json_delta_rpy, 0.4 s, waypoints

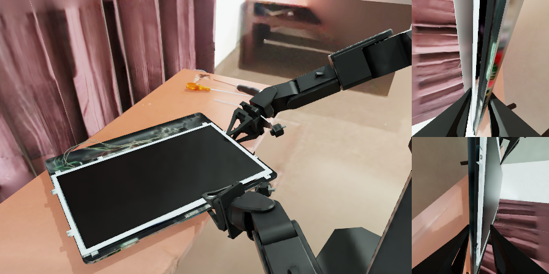R 487 -85 36, 18 91 -37, 7 36 93, 37. L 386 146 25, 92 -11 -37, -37 5 -93, 28. Camera 41 583 573, 52 -65 -56, -78 -63 0

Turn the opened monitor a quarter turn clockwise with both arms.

{"right": {"position": {"x": -4.9, "y": 5.8, "z": -6.1}, "rotation": {"roll": -0.7, "pitch": 0.3, "yaw": 0.7}, "grip": 0.38}, "left": {"grip": 0.05}}
